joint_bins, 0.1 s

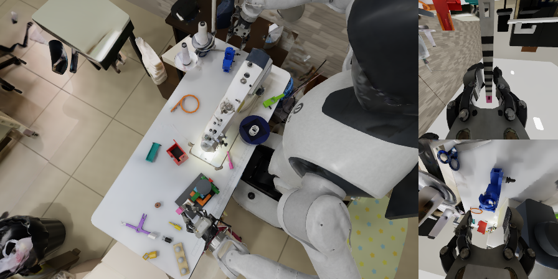R joints 10 -27 -21 -77 94 56 16, 479 -360 161, 18 32 -93, -94 -23 -26, 72. L joints -36 63 61 -115 -122 23 -21, 280 419 209, 96 -20 -17, 21 98 0, 19. Camera 237 308 1017, 12 -21 -97, -87 -50 0

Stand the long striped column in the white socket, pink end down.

128 128 128 128 128 128 128 152 129 128 126 126 126 128 129 0
